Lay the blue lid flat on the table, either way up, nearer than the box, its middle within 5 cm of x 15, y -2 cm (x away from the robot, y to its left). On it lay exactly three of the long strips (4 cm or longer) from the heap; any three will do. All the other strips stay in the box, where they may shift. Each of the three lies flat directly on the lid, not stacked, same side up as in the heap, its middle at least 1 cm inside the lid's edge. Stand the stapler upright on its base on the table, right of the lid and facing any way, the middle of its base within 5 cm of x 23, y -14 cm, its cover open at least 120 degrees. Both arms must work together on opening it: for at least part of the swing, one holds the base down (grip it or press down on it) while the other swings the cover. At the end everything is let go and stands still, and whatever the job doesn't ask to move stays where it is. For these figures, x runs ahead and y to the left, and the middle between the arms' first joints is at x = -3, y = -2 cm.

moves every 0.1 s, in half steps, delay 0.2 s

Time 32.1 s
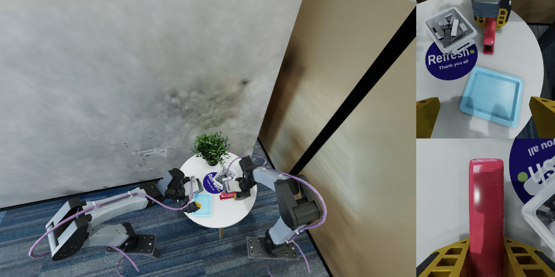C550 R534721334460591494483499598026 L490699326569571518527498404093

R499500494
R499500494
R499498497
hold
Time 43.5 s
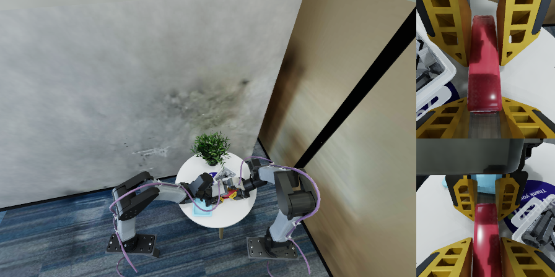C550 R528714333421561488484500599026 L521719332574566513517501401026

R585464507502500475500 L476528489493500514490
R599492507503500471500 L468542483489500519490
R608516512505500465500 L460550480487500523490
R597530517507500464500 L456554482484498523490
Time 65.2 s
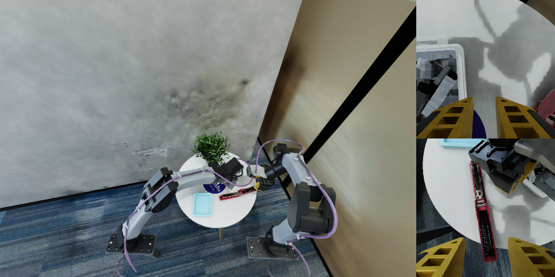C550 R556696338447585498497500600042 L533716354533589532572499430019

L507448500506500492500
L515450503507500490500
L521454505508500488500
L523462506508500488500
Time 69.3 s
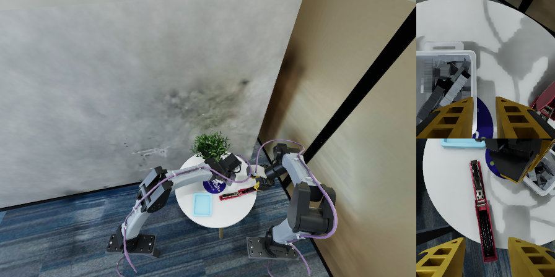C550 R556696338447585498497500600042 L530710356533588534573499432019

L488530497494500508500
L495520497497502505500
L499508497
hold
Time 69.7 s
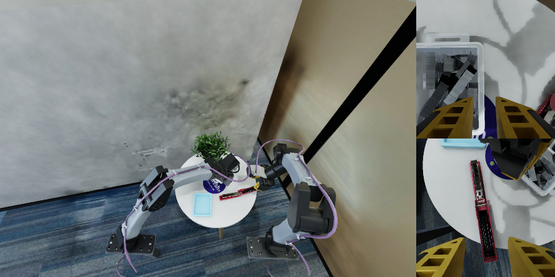C550 R556696338447585498497500600042 L527713357529590532573501432019

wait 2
L500502500500498500500
L498506503501498503500
L496512502
L496516502
L496516502499498504500
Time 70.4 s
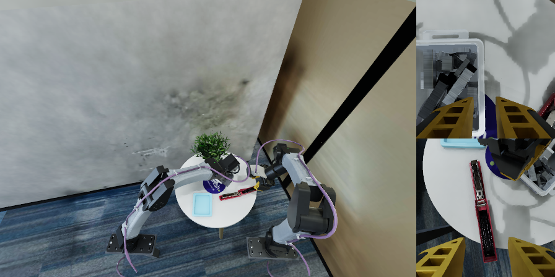C550 R556696338447585498497500600042 L527714356528591532573501431019

L497516501
L498514503
L499506502
hold
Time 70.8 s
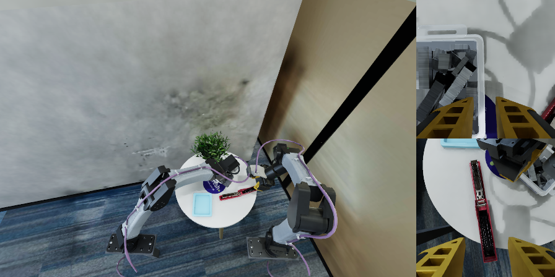C550 R556696338447585498497500600042 L527716356527591531573502431019

hold
hold
hold
hold
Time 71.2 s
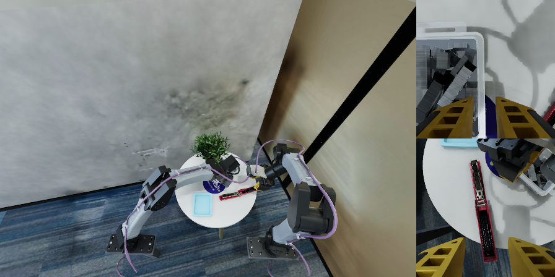C550 R556696338447585498497500600042 L527717356526591531573502431019

hold
hold
hold
hold
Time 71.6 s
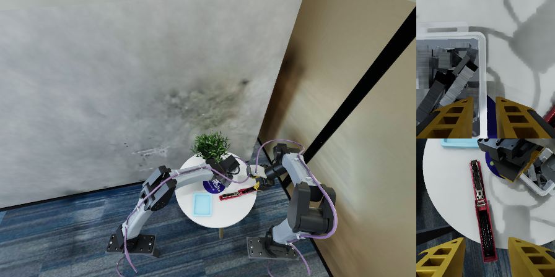C550 R556696338447585498497500600042 L526717356526591532573503432019

L505498496
L507498493501502498500
L511498488
L514498483501504498500
L517498478501506498500
L523498470501508498500
L525498466501508498500
L524498468499508497500
L520498475499506497500
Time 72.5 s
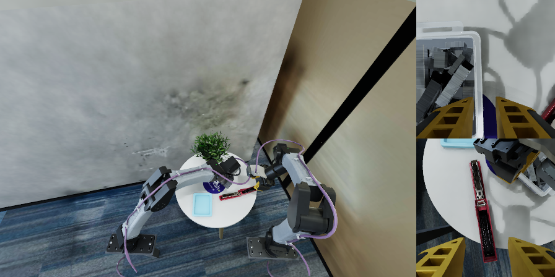C550 R556696338447585498497500600042 L528717355526591532572504431019

L518500476498506499500
L518498476499506497500
L518498476499506497500
L518500474498506499500
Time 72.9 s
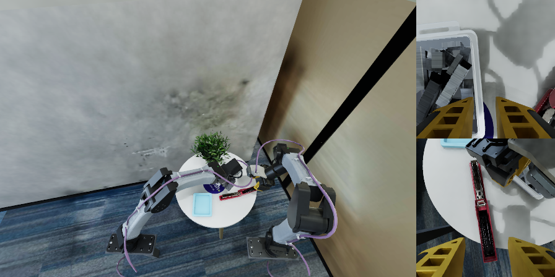C550 R556696338447585498497500600042 L529717352526591531570504429019

L518500474498506499500
L517500475498506499500
L516500477498506499500
L512500482
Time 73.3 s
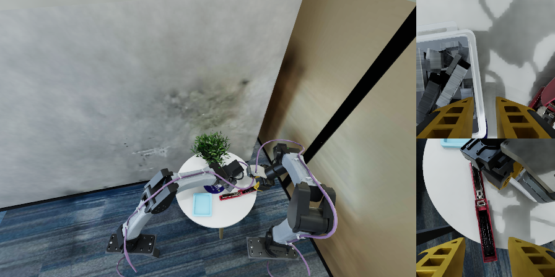C550 R556696338447585498497500600042 L531717350527591531569504428019

L511500483
L510500485
L508500484
L510500485
L509500487
L507500490
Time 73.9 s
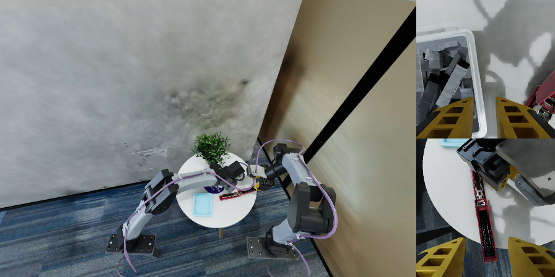C550 R556696338447585498497500600042 L531717349527591531568504427019

L503500495
hold
hold
hold
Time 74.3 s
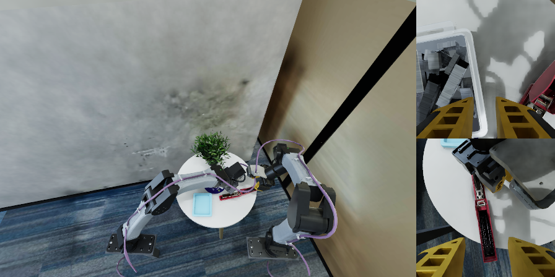C550 R556696338447585498497500600042 L532717348528591531568504426019

L501484503501500496500
L502468504504500493500
L504452505507500490500
L506436506506500487500
L506436506506500487500
L506438506506500487500
L506438506506500487500
L506438506506500487500
L506438506506500487500
L506438506506500487500
L506442506506500487500
L502458504506500492500
L501484503
L499506502
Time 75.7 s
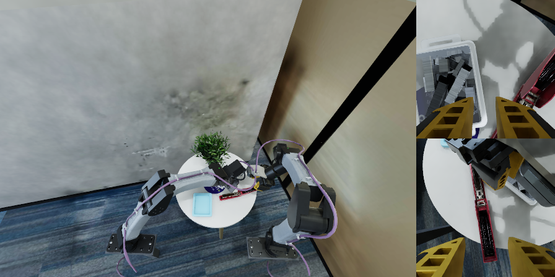C550 R556696338447585498497500600042 L533710348532589533568503426019

L497516501
L497516501
L497516501
L497516501
L498514499
L500514500
L502510501
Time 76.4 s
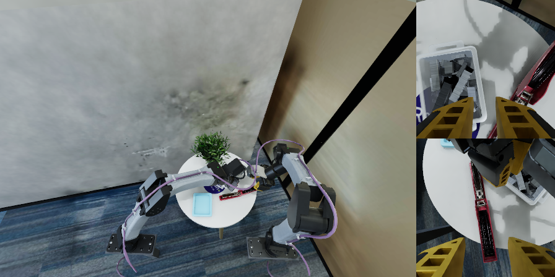C550 R556696338447585498497500600042 L533707348533588533568502427019

L502510501
L500510500
L500510500
L496510509503512502500
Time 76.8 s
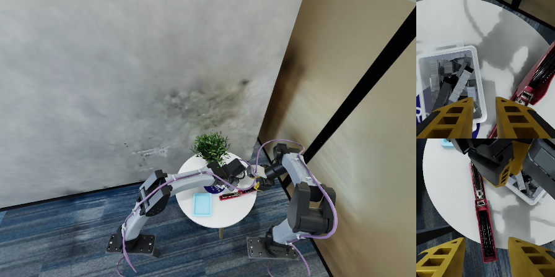C550 R556696338447585498497500600042 L533707348533588534568502427019

L492510519506526502500
L488508528509540504500
L485498540513546502500
L486486549517552500500
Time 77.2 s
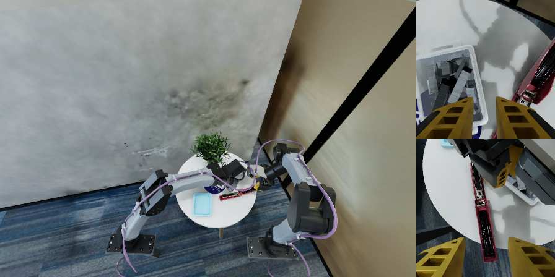C550 R556696338447585498497500600042 L533710348534588532562504422019

L490482544518554498500
L498474528515544496500
L502476518511536495500
L504480512508530496500
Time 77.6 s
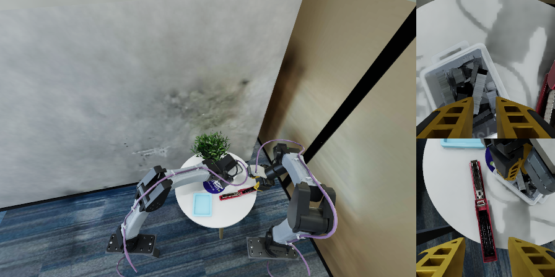C550 R556696338447585498497500600042 L529713355538588529544510411019

L502482511508524496500
L500490510504516498500
L498496506501510498500
L499500504
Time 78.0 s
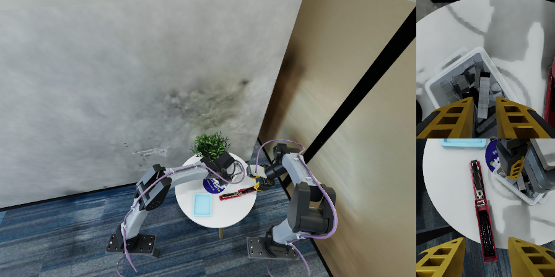C550 R556696338447585498497500600042 L529713356541587526532514406019

L499506504498502499500
L497506505
L497506505
L497506505
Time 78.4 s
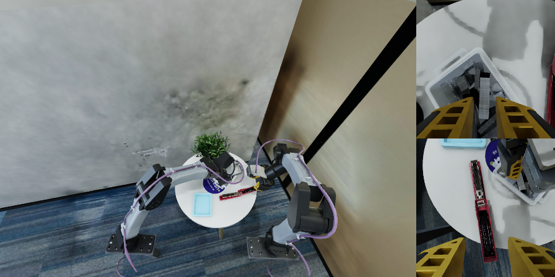C550 R556696338447585498497500600042 L529713356542587526529514405019

L497506505
L497506505
L497506505
L498506503
L499506502
L501506498
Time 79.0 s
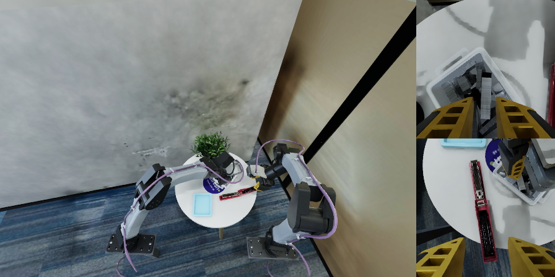C550 R556696338447585498497500600042 L529713357542587526529514405019

L501504498
hold
hold
hold
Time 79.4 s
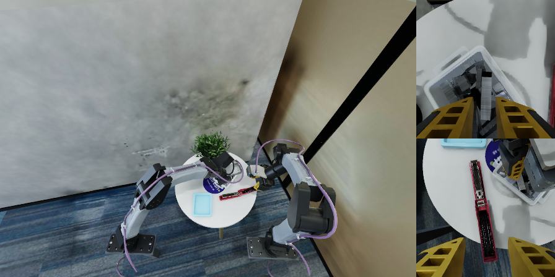C550 R556696338447585498497500600042 L529714357542587525529513405019

L499500502499498502500
L497502501497494501500
L497506501496494502500
L497508501
L497508501
L497506501
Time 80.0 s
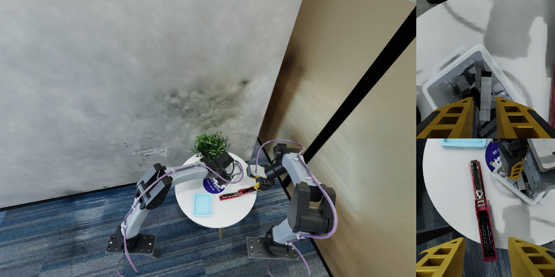C550 R556696338447585498497500600042 L529715357542587525529513405019

hold
hold
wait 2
L497504501
L496506502498496503500
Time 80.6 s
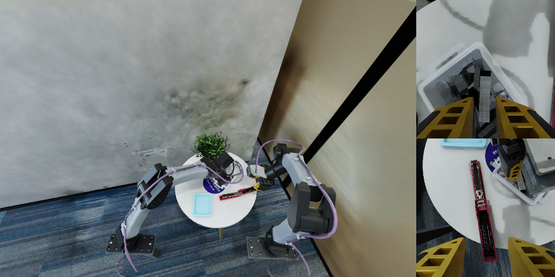C550 R556696338447585498497500600042 L529716357541588524529512405019

L494508501
L494510501
L497508501
L497508501498498503500
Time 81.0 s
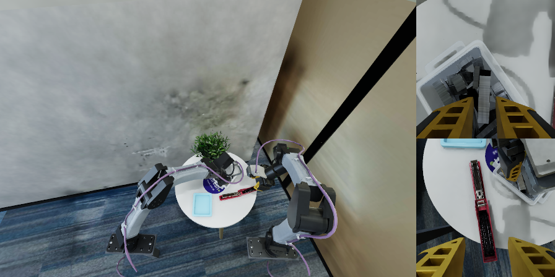C550 R556696338447585498497500600042 L528717357541588524530512405019

L496508502
L497506501
hold
hold
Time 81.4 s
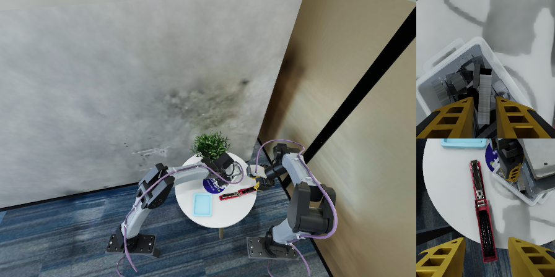C550 R556696338447585498497500600042 L528718357540589524531511405019

hold
hold
hold
hold
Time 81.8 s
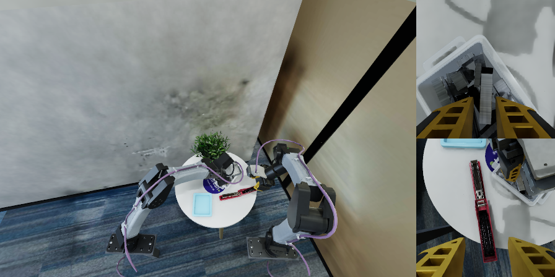C550 R556696338447585498497500600042 L528718357540589523531511406019

hold
hold
hold
hold
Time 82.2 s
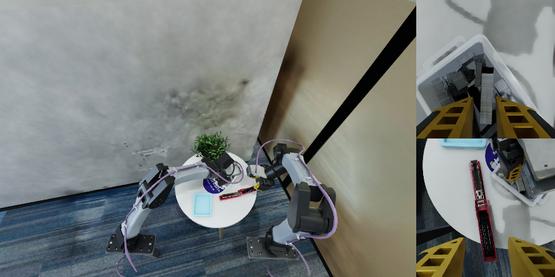C550 R556696338447585498497500600042 L528718357539589523531511406019

hold
hold
hold
L500498500501500498488
L500498500500500500488
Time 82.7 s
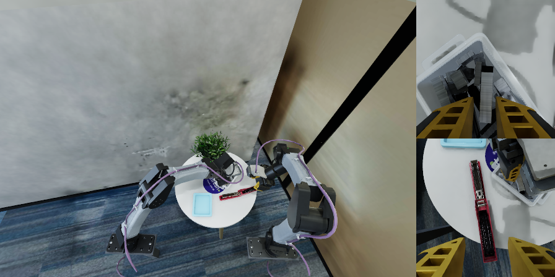C550 R556696338447585498497500600042 L528718357539589523531511406019

L502498501501500498495
L502498501
L502492501
L502488501
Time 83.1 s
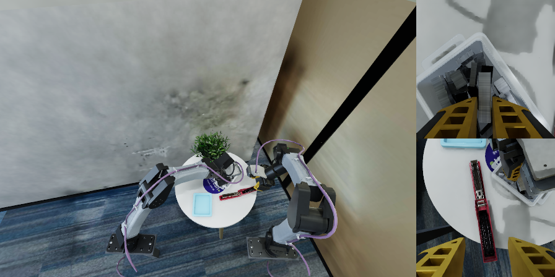C550 R556696338447585498497500600042 L528718357539589523531511406011

L505464503504500493504
L506440506508498488500
L507424507510500485500
L509410508513500485500
L510412507513500485500
L508422506512500486500
L507436504508500488500
L505444503507500490500
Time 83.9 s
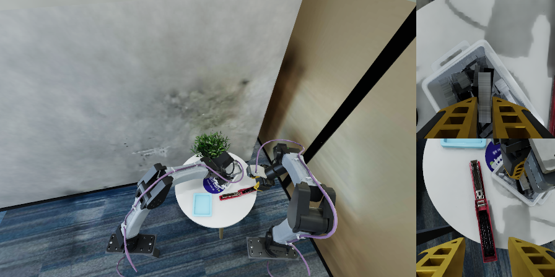C550 R556696338447585498497500600042 L528715357541588524531511406011

L505444503507500490500
L505444503507500490500
L505448503507500490500
L503462502506500492500
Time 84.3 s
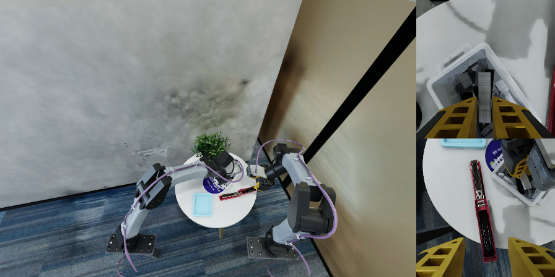C550 R556696338447585498497500600042 L529713357542587525532512406011

L502484501
L500506500
L500514500
L500514500
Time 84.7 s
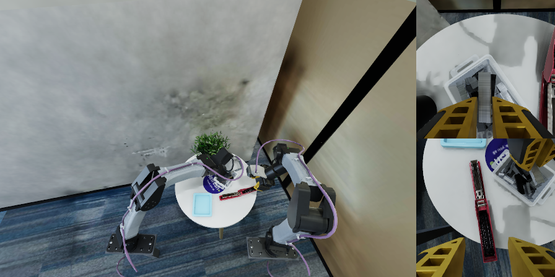C550 R556696338447585498497500600042 L529705358546584528532513406011

L500514500
L500514500
L500514500
L500514500
L500512500
L502510501
L502508501
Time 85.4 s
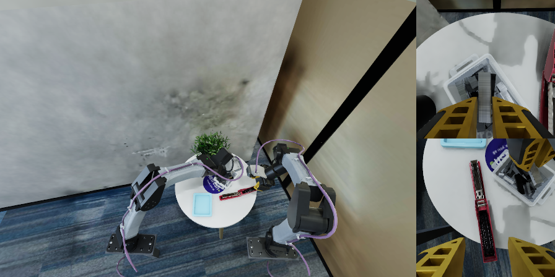C550 R556696338447585498497500600042 L529706357546584528532513406011

L500508500
L494502491498502503500
L487496484
L470480463495508504500
L456460444495514504500
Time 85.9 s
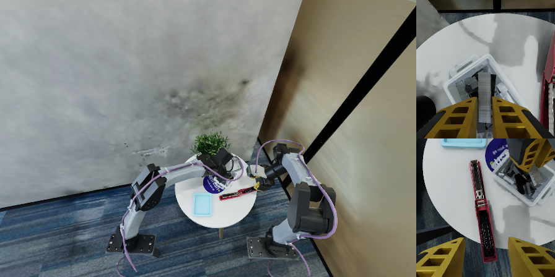C550 R556696338447585498497500600042 L529706357546584528532513406011

L448436431497518501500
L448418424498522496500
L457428428499522494500
L455458421498526496500
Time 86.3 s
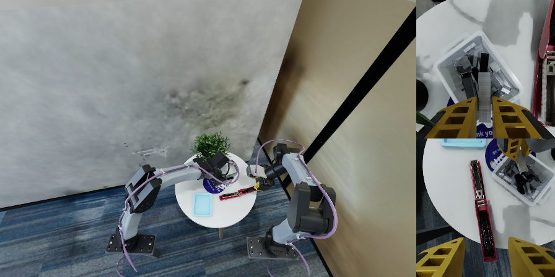C550 R556696338447585498497500600042 L522706352543587525530512405011

L449486415498528496500
L453494420499528494500
L461486425503530488500
L472476430506530480500
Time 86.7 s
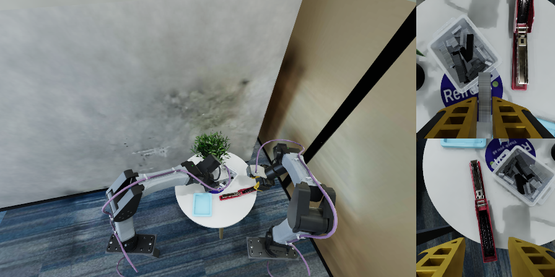C550 R556696338447585498497500600042 L512704342544588520524510403011

L474474434506530480500
L474478432506530480500
L472482430509530480500
L474484434508530481500
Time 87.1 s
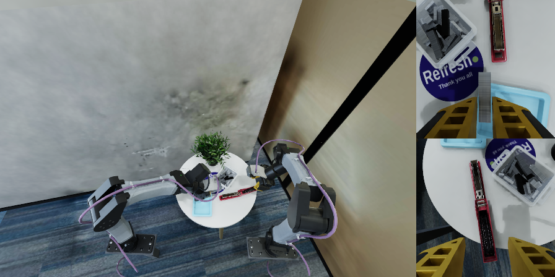C550 R556696338447585498497500600042 L503706332547587516516510402011

L477498438503528488500
L486508449500524490500
L492510458499520494500
L495516468496518499500
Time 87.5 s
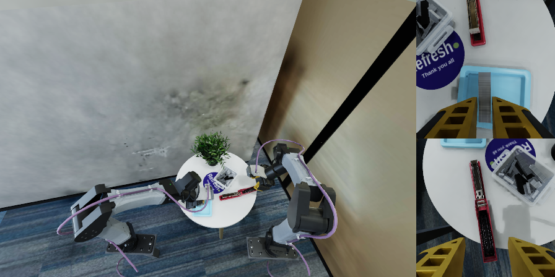C550 R556696338447585498497500600042 L495709323551585513508511401011

L506512477496514499500
L506518480494514501500
L502528479491512506500
L498532477490512508500
